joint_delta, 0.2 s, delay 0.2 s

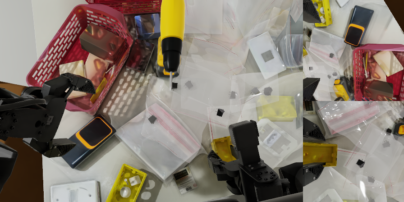R joints 14 -41 34 -139 -77 43 -71, 246 -120 37, 47 7 -88, 14 -99 0, 44. L joints -8 73 -17 -145 173 -22 71, 328 184 211, 16 -38 -91, 82 -46 33, 102. Camera 147 73 846, 30 -4 -95, -12 -99 0

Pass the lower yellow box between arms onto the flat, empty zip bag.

R499495498496494503501520 L500500500500500500500499
